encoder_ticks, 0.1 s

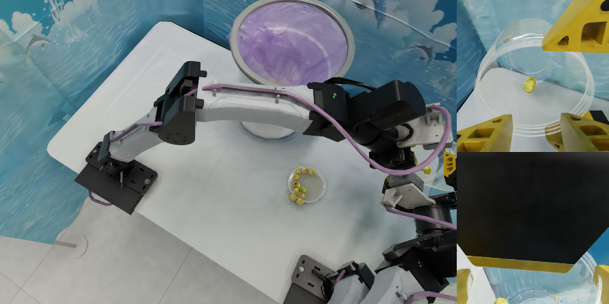R joints -30 40 12 24 -52 -68, 271 -318 225, 93 37 -4, 19 -38 90, 93. L joints -64 134 129 -25 4 3, 278 -286 234, 31 -80 -51, -93 -36 0, 36. Camera -99 -69 758, 35 18 -92, 49 -87 1
1705,2503,2181,2325,1457,1272,93,1322,3575,3511,1759,2095,2078,36

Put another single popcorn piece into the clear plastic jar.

1705,2503,2181,2325,1457,1272,86,1329,3492,3394,1761,2109,2111,37
